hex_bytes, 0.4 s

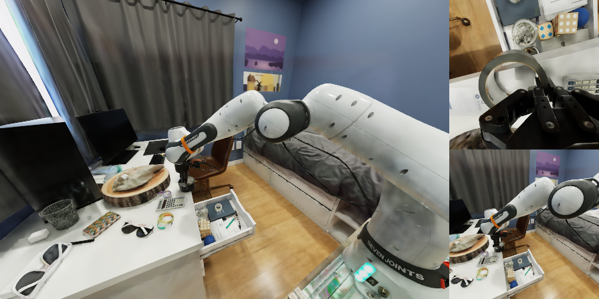R -234 483 598, 0 100 0, 13 0 -99, 13. Camera 523, -1 39 92, 100 1 0

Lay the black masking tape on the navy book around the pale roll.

802803698800800800FEE
